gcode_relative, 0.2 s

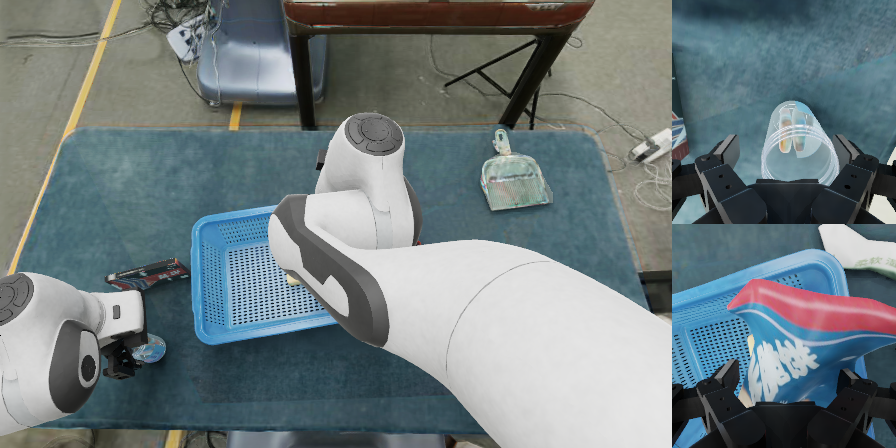R 527 15 164, 4 20 -98, -4 -98 -21, 80. L 324 374 77, -1 0 -100, -95 -30 1, 80. Camera 234 -24 853, 41 3 -91, 4 -100 -1

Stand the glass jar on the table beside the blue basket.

T1 G91 G1 X-7.7 Y27.8 Z0.4 A0.1 B0.2 C2.7 S79.6
T2 G91 G1 X0.2 Y0.4 Z9.6
